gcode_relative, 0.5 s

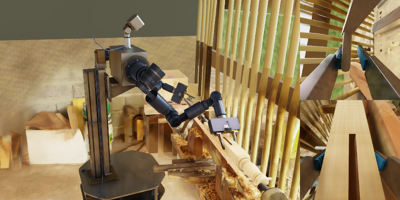R 425 -671 168, -12 -72 -68, -99 15 1, 68. L 640 117 140, 68 -66 -32, -38 6 -92, 26. Base. Head -5 51. Camera -444 -1748 914, 34 88 -34, 93 -36 0

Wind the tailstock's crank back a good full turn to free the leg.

T1 G91 G1 X0.0 Y0.0 Z0.0 A0.0 B0.0 C0.0 S26.8
T2 G91 G1 X-29.5 Y5.3 Z-47.3 A5.8 B29.2 C1.1 S25.5
